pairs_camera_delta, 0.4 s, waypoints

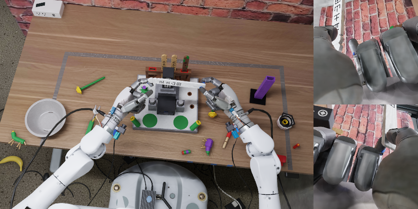R 153 -64 1142, -93 -30 -19, -6 67 -74, 4, tips -19 -156 233, -17 -167 234, -2 -142 143, 18 -144 136, 36 -150 126. L -20 -55 1153, 95 -21 -21, 2 -66 75, 24, tips -44 147 230, -44 178 231, -14 143 136, 7 145 130, 26 152 122. Camera 1352, 0 -38 -92

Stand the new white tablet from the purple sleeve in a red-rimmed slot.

R: position x=-13 y=+8 z=+7 rotation rx=-0.8 ry=-4.1 rz=+2.3 grip=-4 thumb thumb_x=+0 thumb_y=+0 thumb_z=+0 index index_x=+0 index_y=+0 index_z=+0 | L: position x=+24 y=-5 z=-3 rotation rx=+1.0 ry=+0.8 rz=+0.3 grip=-1
